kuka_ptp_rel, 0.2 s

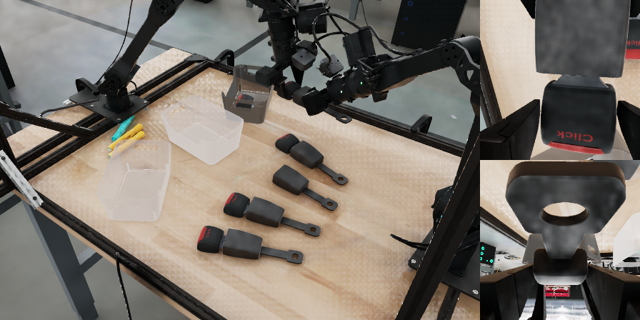R joints -31 95 56 0 -14 -11, 194 -48 134, 18 77 -61, -97 23 -1, 50. L joints 26 128 121 -71 -2 38, 209 23 135, 13 -18 -97, -96 21 -17, 52. Camera -647 -421 705, 62 44 -65, 58 -82 0

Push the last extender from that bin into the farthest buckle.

R: PTP_REL {A1 0.07, A2 -0.05, A3 0.00, A4 0.03, A5 0.06, A6 0.06}
R: GRIP(8.8)
L: PTP_REL {A1 -0.28, A2 1.04, A3 1.66, A4 -0.64, A5 -0.08, A6 -0.28}
L: GRIP(11.2)
